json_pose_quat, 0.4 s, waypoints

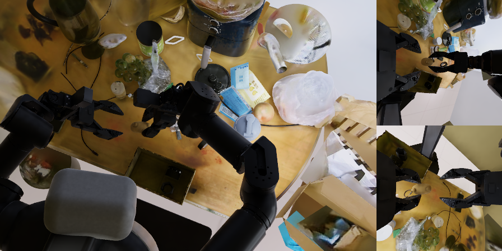R 384 76 138, -31 47 -83, 91 39 -12, 39. L 358 141 177, 22 -72 -66, -91 -39 12, 62. Camera 131 -184 1410, 24 9 -97, 37 -93 0
{"right": {"position": [0.384, 0.076, 0.138], "rotation": [0.270, -0.541, -0.789, -0.110], "gripper": 0.039}, "left": {"position": [0.358, 0.141, 0.177], "rotation": [0.272, 0.774, -0.480, 0.311], "gripper": 0.062}}

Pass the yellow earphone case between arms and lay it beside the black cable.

{"right": {"gripper": 0.000}, "left": {"position": [0.371, 0.104, 0.141], "rotation": [0.271, 0.774, -0.480, 0.311]}}
